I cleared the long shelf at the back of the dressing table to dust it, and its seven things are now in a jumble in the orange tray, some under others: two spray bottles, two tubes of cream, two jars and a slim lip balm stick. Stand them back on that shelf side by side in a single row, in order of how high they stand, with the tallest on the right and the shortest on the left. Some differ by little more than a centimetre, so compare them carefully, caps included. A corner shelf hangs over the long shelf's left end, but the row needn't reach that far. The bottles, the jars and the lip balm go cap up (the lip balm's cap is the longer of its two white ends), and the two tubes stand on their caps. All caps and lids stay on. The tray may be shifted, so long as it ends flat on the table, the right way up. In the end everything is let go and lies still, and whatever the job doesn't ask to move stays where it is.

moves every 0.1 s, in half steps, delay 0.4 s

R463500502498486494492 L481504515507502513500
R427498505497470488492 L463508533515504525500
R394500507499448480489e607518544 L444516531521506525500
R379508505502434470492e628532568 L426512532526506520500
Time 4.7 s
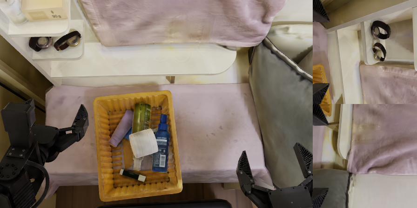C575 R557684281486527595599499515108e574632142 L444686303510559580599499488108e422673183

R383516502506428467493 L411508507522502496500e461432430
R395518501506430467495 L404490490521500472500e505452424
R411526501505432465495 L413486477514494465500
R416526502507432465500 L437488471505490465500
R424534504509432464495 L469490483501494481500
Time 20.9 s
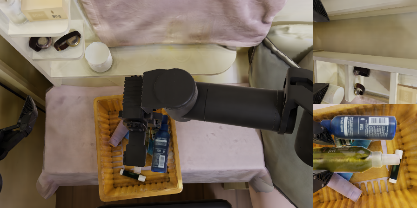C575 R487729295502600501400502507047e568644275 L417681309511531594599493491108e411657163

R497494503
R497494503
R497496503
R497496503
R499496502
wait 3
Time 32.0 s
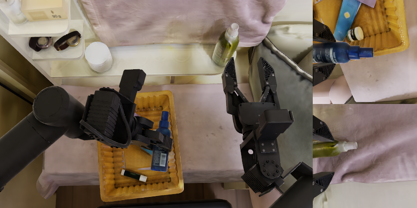C575 R547678324496517599600507503060e598665189 L501717279545589488588454487041e408662242

L512484513510494499490
L524468527519486501490
L538460550538480504490
L549458568555478506490e520518490
L554454571562482506490e530520496
L551456573565486510490
L547458575565490510490
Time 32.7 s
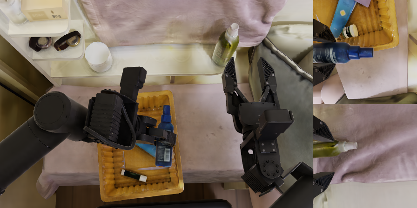C575 R547678324496517599600507503060e598665189 L504713285544590501590457489041e408663241

L542462574565492510490
L534466574565496510490
L530470573563498510490
L519478572558500509490
L518482568553504506490e518510491
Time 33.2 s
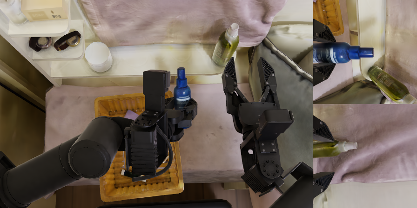C575 R547678324496517599600507503060e598665189 L515701307531574559595474482040e416668240

L510490560545504507490e514510492
L507498550536502503490
L505506544530504502490
L503510541523504502490
L500518531515502502490
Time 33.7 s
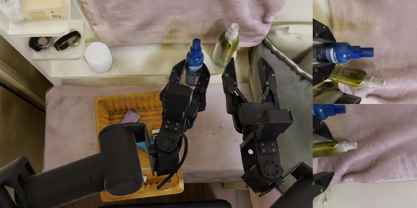C575 R547678324496517599600507503060e598665189 L520692327528533590596494473040e422671239

L501522520507500502490
L503514510
L503502503
L502498501
hold
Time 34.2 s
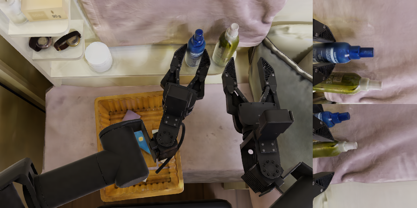C575 R547678324496517599600507503060e598665189 L521694337530513594595501469040e425672239

hold
L502502499501500498490
L504508499
L503512497
L501510498
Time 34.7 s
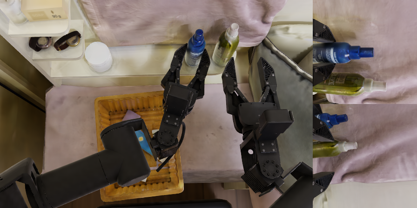C575 R547678324496517599600507503060e598665189 L522695338530513594595502469040e426672239

L499508498
L499510498
L500510500
L500510500
L500510500
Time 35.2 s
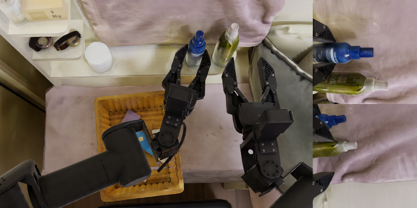C575 R547678324496517599600507503060e598665189 L522697338530512595595501469040e427673239

L499512498
L499516498
L500500500500500500490
hold
hold
